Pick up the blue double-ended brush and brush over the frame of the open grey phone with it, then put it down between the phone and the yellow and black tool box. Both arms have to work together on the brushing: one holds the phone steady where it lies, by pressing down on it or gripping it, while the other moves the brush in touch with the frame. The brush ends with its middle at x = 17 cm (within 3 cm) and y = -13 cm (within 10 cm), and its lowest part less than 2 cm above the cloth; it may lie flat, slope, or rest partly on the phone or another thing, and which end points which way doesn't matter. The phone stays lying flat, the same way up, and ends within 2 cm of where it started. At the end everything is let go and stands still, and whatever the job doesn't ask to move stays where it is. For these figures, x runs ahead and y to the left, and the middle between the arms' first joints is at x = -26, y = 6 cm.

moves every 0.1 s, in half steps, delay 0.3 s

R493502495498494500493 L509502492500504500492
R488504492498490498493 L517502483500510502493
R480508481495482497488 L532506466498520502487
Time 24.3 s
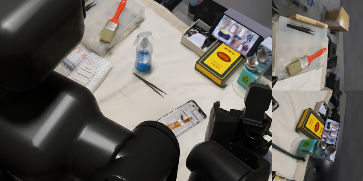C561 R567705351519559578597502475105e506695253 L450706421551559562578498437105e376698332

R469514473491474498491 L546508453498526502491e456484535
R461520463489466496488e527448424 L562510438499534504487e448482550
R454522458487460494491e527438418 L568516430499540506491
R452526450485456495488 L580512424499546506488
R450524452485454495491 L581512420499546506492
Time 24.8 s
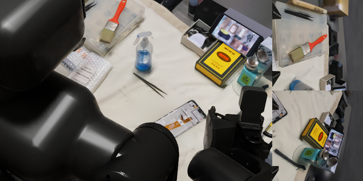C561 R561706349507561579600500491092e507690245 L457707413559560554567499426091e371697337

R450526450485456495488 L581512420499546506488
R450524452485456495491 L580514418499546506491e516490597
R449524453485456495488 L581514420499548506487e529488602
R450522452487456494491 L580514424499546506491
R449524453487454494488 L581512422499546506488
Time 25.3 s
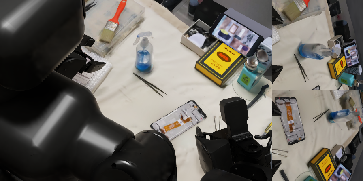C561 R548710339480569569595496531075e514676230 L477710394572564527534502406075e370695354

R449524453487454494491 L581512420499546506491e571484587
R449522455487456494494 L577514423501546506494e575478586
R447522455487456496500 L574514427501544506500
R454518462487462496500 L563512435501538506500
R461516466489468496500 L553510447501532504500
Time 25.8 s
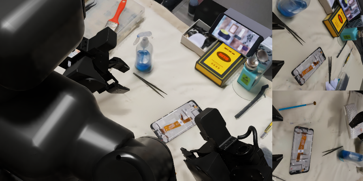C561 R535714328460577550575496566059e522665223 L497713373573568496494501400059e383692376

R471510477493476497500 L536510465501522504500
R477506484496484501500 L526508477500514502500
R488504492498492500500 L512504488500506502500e516484519
R495502495 L504502497e505488515
hold
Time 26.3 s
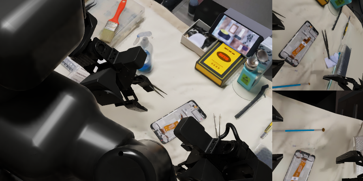C561 R526718320452582531554500584059e528659222 L510716360567570477467500406058e399688388

hold
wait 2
R489510504500498500494
R479518508500498500494
R458532516500498500482
R443544521500498500485
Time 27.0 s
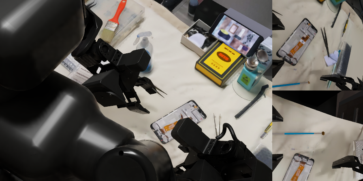C561 R525719319451582529551500586058e529658222 L511716359566571476465500406058e401686390

R433548523498496502478
R435546522499496504485
R456538516500496502491
R476534511
R491524506
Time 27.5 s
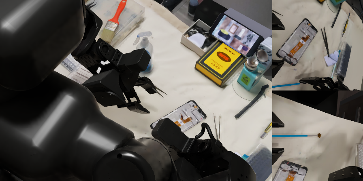C561 R514728324451583528551501586034e532661225 L511716359566571476465500406058e401686390

R496516503
R500512502500500500491
R502508502500500500491
R502504502500500500474
R500502500500500500479
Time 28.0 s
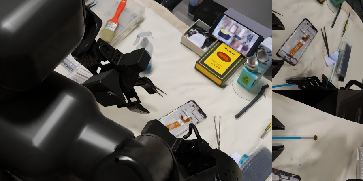C561 R509734325450582527549501587027e534664228 L511716359566571476465500406058e401686390

R500502500502500500488
hold
hold
hold
hold
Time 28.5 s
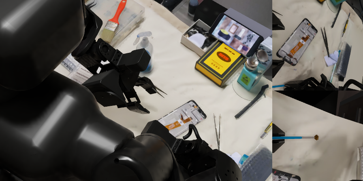C561 R509735325450582528549500587004e534664228 L511716359566571476465500406058e401686390

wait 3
R502488500 L509510494500500500487
R502476500 L521520490500500500487
R507460503497500496497 L537540479500502500461
R513452506497500492497 L550554472500502500468
R543456512490500479497 L542558472498500500462
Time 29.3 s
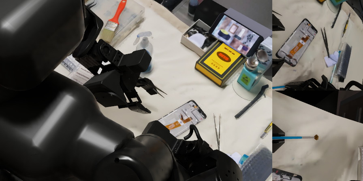C561 R510734325451582528550501587004e534664228 L512717358566571476466501406051e402686390

R566466516484500468497 L532554478498500500477
R578468524483500464497 L514546489498500502489
R574468525484500466497 L502536491
R563472523486498470497 L499524496
R550476519487498474497 L497516496
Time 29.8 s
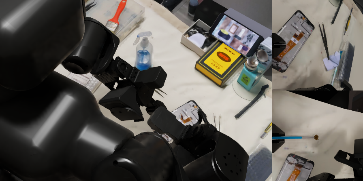C561 R521727326466592519553502585004e542661233 L522729354567570476465501406000e408688387

R533482514491498483497 L498512498
R523484512496498489497 L500512498
R509492506497498494497 L499510496
R500496502 L497504496
Re496506499 L497504496
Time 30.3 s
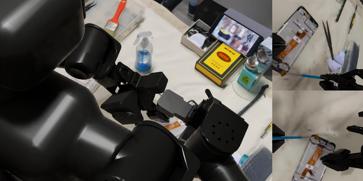C561 R535722329487599508554501584004e558657247 L522733354567571476465500406000e408689386

Re495506497 L497504496
R496500501 L497504496
R496500501 L497504496
L497504496
L497504496
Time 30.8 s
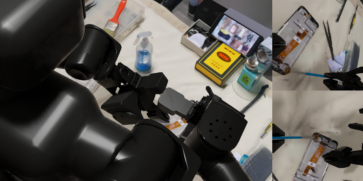C561 R536721330489599506554501584004e559658249 L523734354567570476465501406000e408689386

L498502498
L498502498
L498502498
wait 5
L498504498
L498506498
L498506498
L498504498
L498506500
L498506500
L498504500
L498504500
L498506500
L498506500
L498504500
L498504500
L498506500
L498506500
L498504500
R502508500 L498504500
R506516499 L498504500
R506520497 L498504500
R505518495 L498504500
R515510505 L498504500
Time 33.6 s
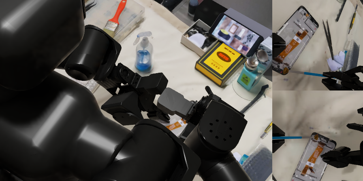C561 R536722330488599507553501585005e558658249 L523734353567570475465500406000e408689386

R525506512 L498504500
R543502525 L498504500
R553502531 L498504500
R562502537 L498504500
R566502541 L498504500
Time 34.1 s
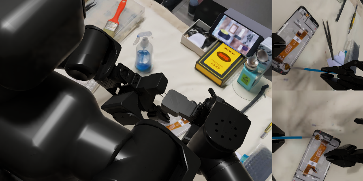C561 R539725331488599506553502585004e558659249 L523734353567570475465500406000e408689386

R567502543 L498504500
R566502541 L498504500
R562502537 L498504500
R558502536 L498504500
R546502530 L498504500
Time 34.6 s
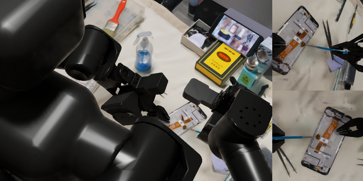C561 R554726340488599506553501585004e560661254 L523734353567570475465500406000e408689386

R539502523 L498504500
R509502504 L498504500
R486502488 L498504500
R463502474 L498504500
R457502467 L498504500
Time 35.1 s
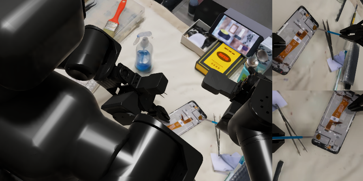C561 R564727347488599506553501585004e561663260 L523734353567570475465500406000e408689386

R446504461 L498504500
R443506458 L498504500
R439506454 L498504500
R439506454 L498504500
R443504458 L498504500
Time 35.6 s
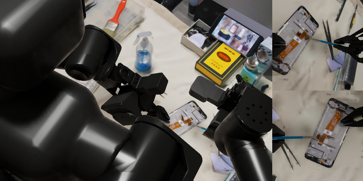C561 R555727341488599507554501584004e560662255 L523734353567570475465500406000e408689386

R448504461 L498504500
R460504469 L498504500
R465504474 L498504500
R495502493 L498504500
R516504507 L498504500e501494508
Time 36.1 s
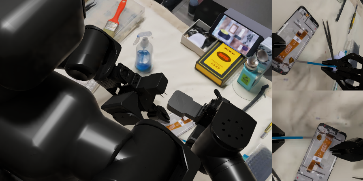C561 R541728331488599507554501584004e558659248 L523734353567570475465500406000e408689386

R543504523 L498504500e502494510
R553502531 L496504503
R562502537 L496504503
R565502541 L498504502
R567502543 L498504502
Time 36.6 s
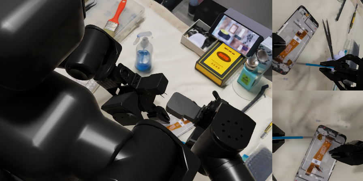C561 R543729332488599506553502585004e558660249 L523734353567570475465500406000e408688387

R567502543 L496504503
R562502539 L498504502
R558502536 L498504502
R546502530 L498504502
R539502525 L496504503
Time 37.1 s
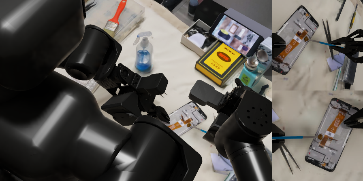C561 R558730341488599506553501585004e560662255 L523734353567570475465500406000e408688387

R515502524 L496504503
R495502527 L498504502
R478502535 L498504502
R473502542 L498504502
R475502539 L496504503
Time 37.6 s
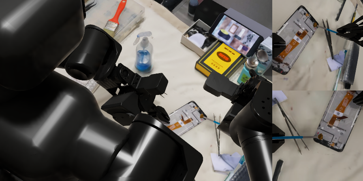C561 R566731348488599506553501585004e561665262 L523734353567570475465500406000e408688387

R480502534 L496504503
R491492520 L498504502
R498482509e513484506 L500502502
R502480502e516478499
R504484499 L500500502
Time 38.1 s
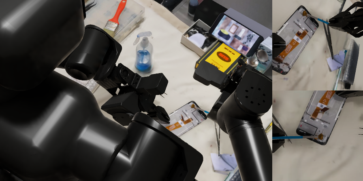C561 R560731356488599506553501585004e560671269 L523734353567570475465500406000e408688387

R502492500
hold
hold
hold
hold
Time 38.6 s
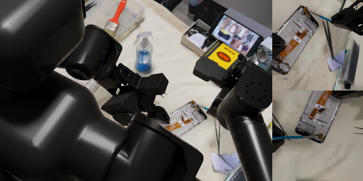C561 R560728357488599506553501585004e561668270 L523734353567570475465500406000e408688387

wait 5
R494500513502500502497
R488502525503500504497
R475506551505500507497
R466506569508500511497
R458506583508500513497
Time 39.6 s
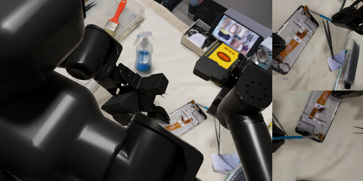C561 R560728358488599507553501585004e561669272 L523734353566570475465500406000e408688387

R459506587508500513497e487522572
R467510573506500511497e491514561
R478514557505500505497
R485522537
R486528525
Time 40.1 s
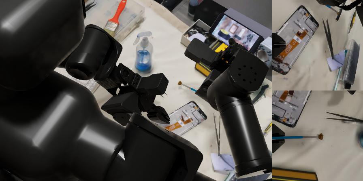C561 R551730375478597513553501585004e558675284 L523734353566570475465500406000e408688387

R494524511
R497516505
R498508502
R498504502
R498504500
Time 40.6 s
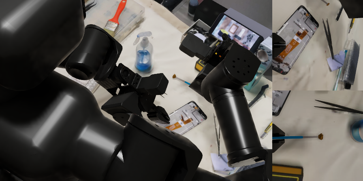C561 R548735382477596514553500584004e555678290 L523734353566570475465500406000e408688387

hold
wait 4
R500500500500500502514 L502496502
R500498500500500502514 L504490501
R500496502500500500512 L502480502
L500470502
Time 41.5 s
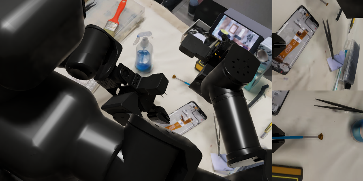C561 R548735382477596514553500585004e555678290 L523734353566571475465500406000e408688387

R502484500 L487454505499500496514
R505474495 L476442511501500494511
R515448493500500500511 L457436518501500494527
R523428490500500500511 L444430518499502496520
R525416493502500500522 L446434518499502496526
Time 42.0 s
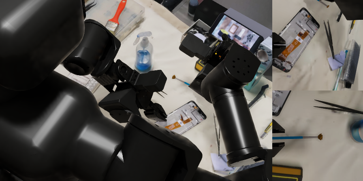C561 R548734382476596514553501585017e556677290 L519730354565572476466500406005e407687388

R523418494502500498517 L458438516499500494517
R519436494502500498517e531456494 L471456509499500494516
R514452497502500500509e529458493 L483466505499500494509
R509476496502500498505 L493478497499502496505
R504490499 L501484496e496492509
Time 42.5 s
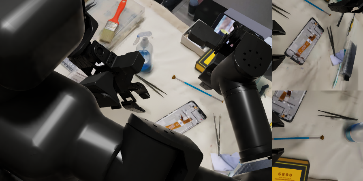C561 R552718379476596513553502585040e560672289 L506718360565572476466500406039e396684392

L505486495e499492508
L506488497
L506490497
L506490497
L504492497
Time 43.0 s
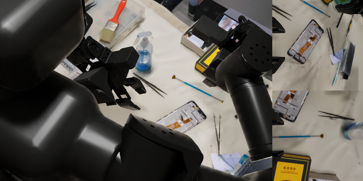C561 R553714379477596515553500585047e563667288 L504716360565572476465501406046e394682393

L502494498
L502496498
hold
hold
hold
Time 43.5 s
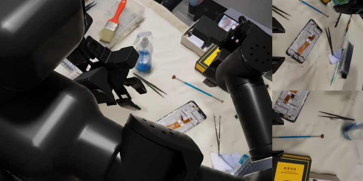C561 R553714379477596514553500585047e564667288 L504715360566571476465501406046e394682393

hold
hold
hold
hold
hold
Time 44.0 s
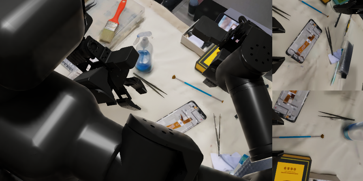C561 R553714379477596514553500585047e564667288 L504715360566571476465501406046e394682393

hold
hold
hold
hold
hold
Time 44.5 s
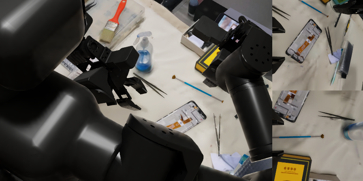C561 R553714379477596514553500585047e564667288 L504715360566571476465501406046e394682393

done
